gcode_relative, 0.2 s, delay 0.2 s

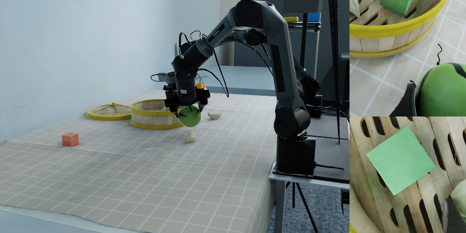R 475 -81 47, 16 33 -93, 87 -48 -2, 22. L 350 77 80, 17 -67 -72, -87 -45 21, 71. Camera -70 1241 368, 36 -90 -24, -93 -37 -1

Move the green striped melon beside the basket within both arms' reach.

T1 G91 G1 X0.0 Y0.0 Z0.0 A0.0 B0.0 C0.0 S16.2
T2 G91 G1 X-7.9 Y-23.6 Z-4.4 A1.5 B-0.8 C-3.2 S65.2
